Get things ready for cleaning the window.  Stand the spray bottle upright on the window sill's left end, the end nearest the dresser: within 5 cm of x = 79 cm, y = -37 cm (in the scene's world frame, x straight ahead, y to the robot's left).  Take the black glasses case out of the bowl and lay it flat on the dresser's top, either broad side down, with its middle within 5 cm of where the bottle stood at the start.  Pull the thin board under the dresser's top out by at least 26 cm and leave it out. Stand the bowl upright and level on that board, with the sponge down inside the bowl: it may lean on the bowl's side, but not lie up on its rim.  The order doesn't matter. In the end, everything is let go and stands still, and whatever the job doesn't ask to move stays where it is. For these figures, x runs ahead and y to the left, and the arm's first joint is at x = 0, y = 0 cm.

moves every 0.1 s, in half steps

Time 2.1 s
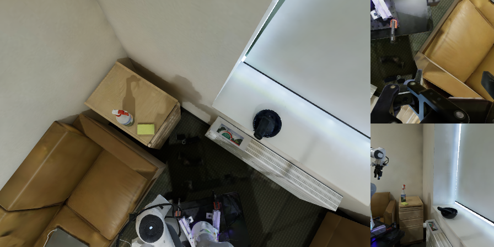C581 R459733185479596483402478498089e540669096

R493504522504494501500
R484508543508488503500
R474514569514480505500
R470520588515476507500
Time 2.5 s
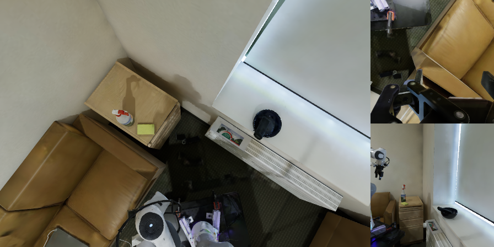C581 R456734190476596487403475492089e539668098

R468520597516474505500
R467518601515472504500
R466514605516470502500
R466512605518470503500
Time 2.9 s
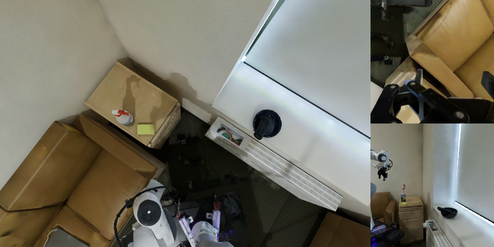C581 R452738203474596492406473479089e535664107

R465512607518470503500
R465514607516470505500
R465514604516472505500
R463514606516472505500
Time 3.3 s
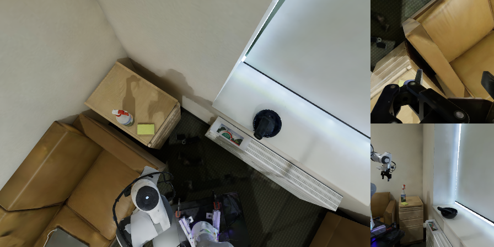C581 R447740216471596497411472465089e531662118

R463514606518470503500
R463514606518470503500
R463514606519470505500
R462514607519470505500
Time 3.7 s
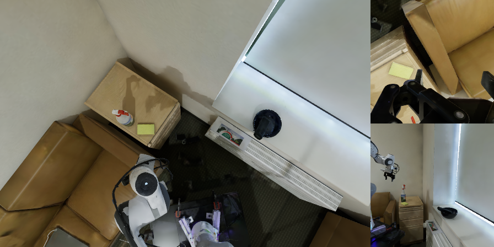C581 R443743228469595501416473453089e527661127

R462514605519470505500
R461514606519470505500
R458514607519470505500
R458514607518472506500
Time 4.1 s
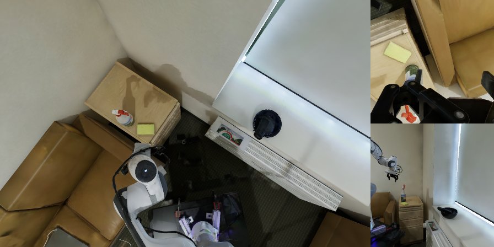C581 R437746243465594506425476439089e522662139

R458514607518472506500
R455514607518472506500
R453514606517472508500
R452514607518470509500
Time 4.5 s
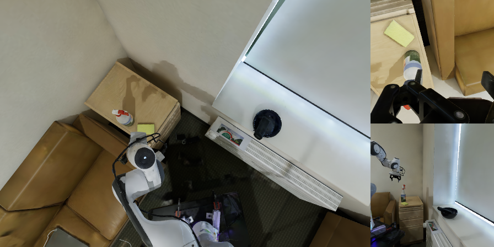C581 R433749257462592509434480428089e518664149

R452514607517470511500
R454514608517472511500
R455512610517472511500
R454512611519472512500
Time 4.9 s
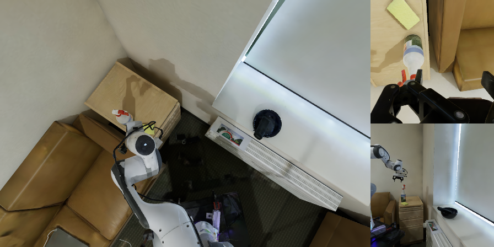C581 R428752270458590512444485418089e514668160

R454510611519472512500
R451512612519472512500
R451512612519472512500
R450510610519472512500
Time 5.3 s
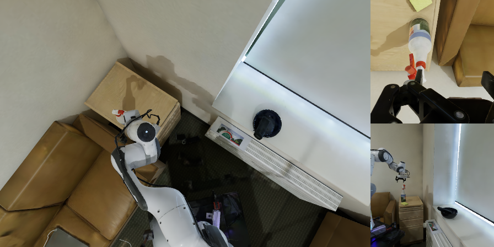C581 R423754283453587514456490411089e510675171

R451510606516472512500
R455506597516476512500
R459504585511478511500
R469500560508484509500
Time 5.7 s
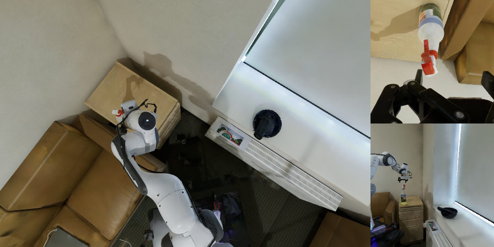C581 R419757295449585515465496407089e507682181

R472496549507486508500
R475494539507486508500
R477492536505486506500
R480494532504486508500
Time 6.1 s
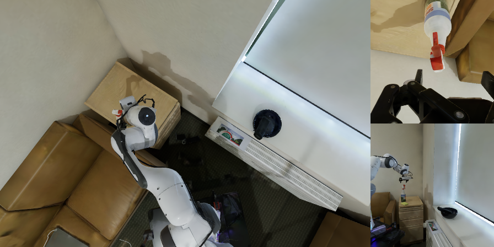C581 R416758300447584516469498405089e506686185

R484494531502488507500
R485496529502488507500
R486496527504490505500
R485496526504490505500
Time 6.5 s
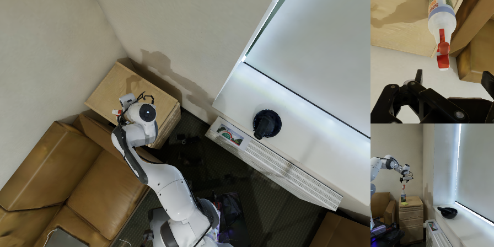C581 R415758304446583516472500404089e506689188

R487494520502490504500
R489492514501492506500
R491492511499494504500
R494492508500494503500
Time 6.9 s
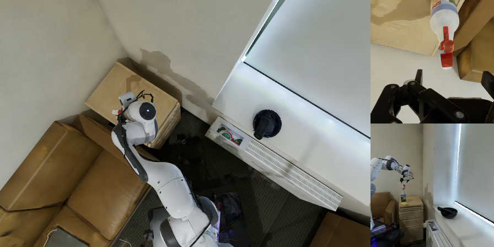C581 R414759305445582516473500404089e505691189

R494492505500494503500
R495492504500494503500
R495494504
R498496503
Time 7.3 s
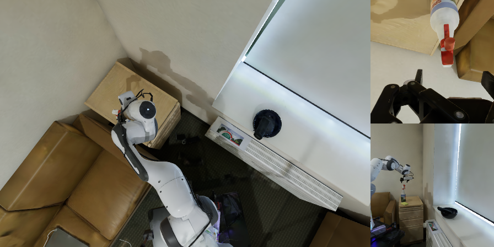C581 R414758305444582515475500403089e505692190

hold
hold
hold
hold
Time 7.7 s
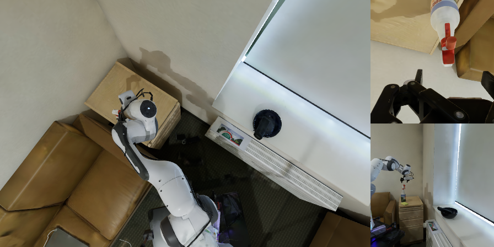C581 R414758306444581514475500403089e505693190

hold
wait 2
R489518501500498500489
R474538505500496500489
R458560508500496500485
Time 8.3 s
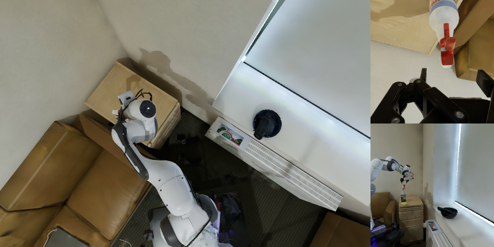C581 R412760305443581513477499403076e504694191

R446576514500496500493
R440582519501498498495
R444572523
R452560526
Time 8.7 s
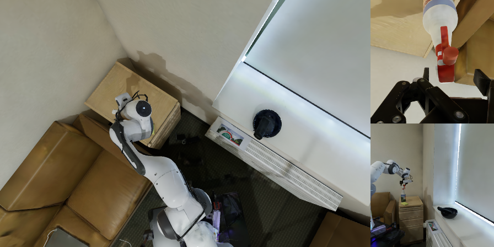C581 R405771305442581509479496402070e501702195

R464544527507502498500
R475532526507502498500
R484518523508504496460
R491510521508504496460
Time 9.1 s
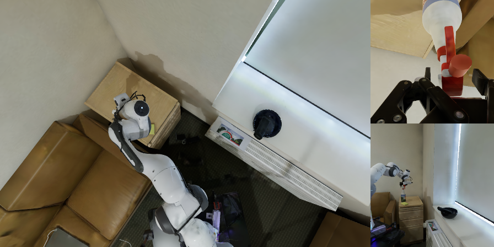C581 R401776306442581509480496402066e498707197

R497504518508504496460
R499504514506502495460
R500504513506502495460
R499506512506502495465
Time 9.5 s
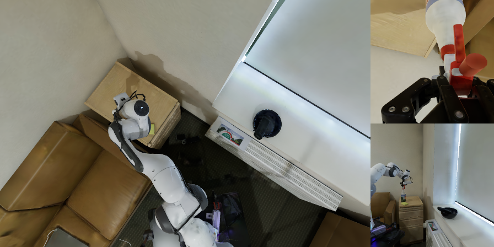C581 R401776307442580510479497402026e498708197

R498506509504502495474
R498508509504504495475
R501508508502504497475
R504508508
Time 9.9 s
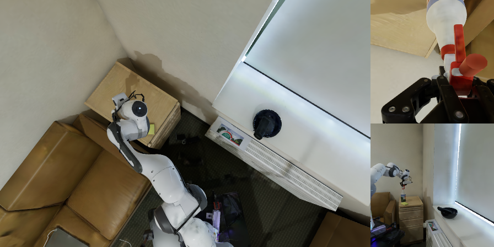C581 R400776308443581511479499402026e497708197

R509486502
R512466497
R519430489
R523396480
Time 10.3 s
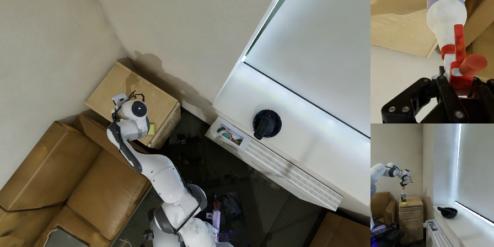C581 R401775308443582513478500402026e497708197

R525378474
R523370464
R516390459
R515418458494498501490
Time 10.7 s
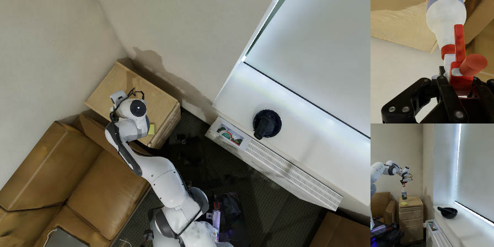C581 R402765309444581515477503403026e498704195

R514442463494498501490
R511454466494498501490
R512456469493498502490
R510452470495498504490
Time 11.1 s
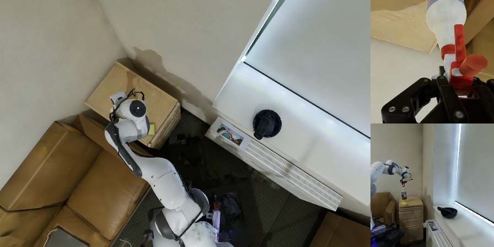C581 R403764307445582514478502403026e499702194

R508448473
R504450478
R498458483
R493472489
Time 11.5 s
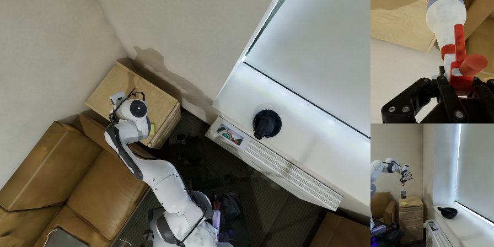C581 R405759304444582513478500402026e501698192

R492488497
R493502502
R497508508
R498508509
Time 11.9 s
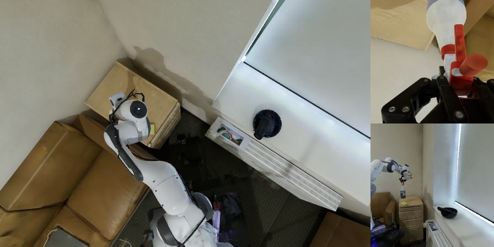C581 R404758303443582512478499402026e501696191

R497504510
R495502509
R494500511
R493500509
R493500509
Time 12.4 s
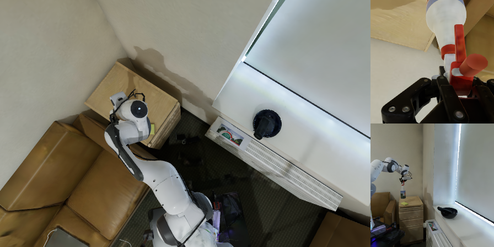C581 R405758303444582512478499402026e501696192

R494498508
R494498508
R495498506
R498498503
